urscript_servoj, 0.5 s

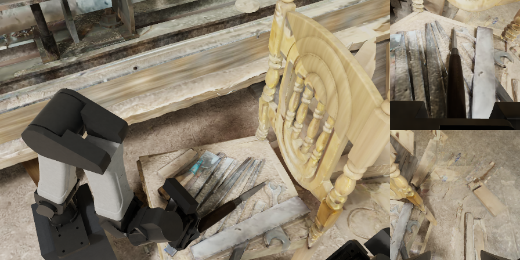R joints 1 71 72 -41 -1 -1, 339 -233 344, 77 3 -64, 3 -100 0, 74. L joints -45 110 18 45 -39 -43, 265 97 33, 82 8 -56, 18 -98 12, 26. Camera 104 -237 846, 30 59 -75, 89 -45 0
servoj([0.0156, 1.2415, 1.2648, -0.7102, -0.0157, -0.0099]) # right
rq_move(0) # right
servoj([-0.7769, 1.9184, 0.3061, 0.7888, -0.6881, -0.7433]) # left
rq_move(165) # left

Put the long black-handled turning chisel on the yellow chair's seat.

servoj([-0.7746, 1.9180, 0.3039, 0.7827, -0.6665, -0.7424]) # left
rq_move(255) # left
